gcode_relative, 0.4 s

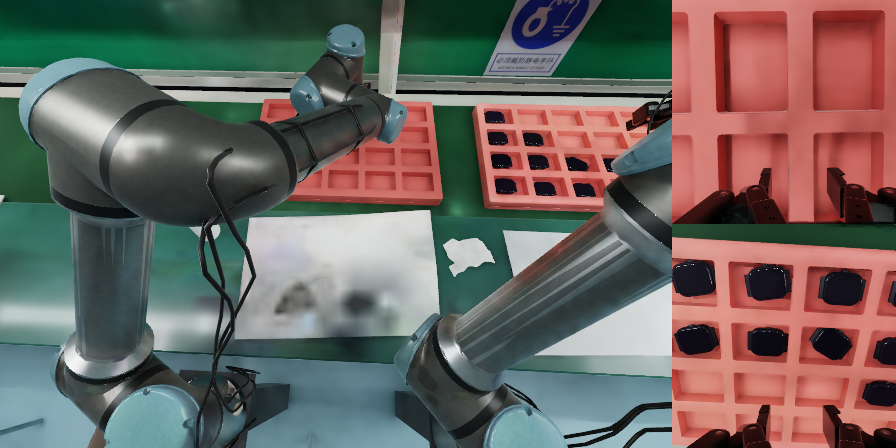R 645 -680 157, 34 2 -94, -6 100 0, 46. L 679 10 25, 0 0 -100, 100 0 0, 50. Camera 82 -11 752, 43 4 -90, 5 -100 -3

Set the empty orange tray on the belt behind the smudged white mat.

T1 G91 G1 X0.0 Y0.0 Z0.0 A0.0 B0.0 C0.0 S46.6
T2 G91 G1 X-38.4 Y-2.4 Z71.0 A0.0 B0.0 C0.0 S50.0
